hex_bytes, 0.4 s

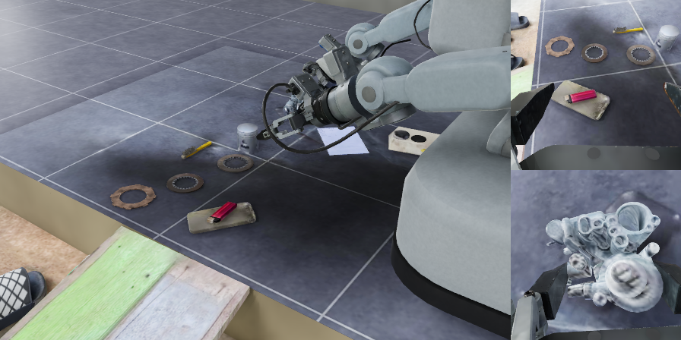R 145 698 1582, -51 82 26, 46 1 89, 74. L 41 494 1015, -58 56 59, 72 1 70, 101. Camera 734, 0 50 87, 100 0 0

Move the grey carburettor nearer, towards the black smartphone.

88E6E66507FE7FD801ADB800800800800800800000
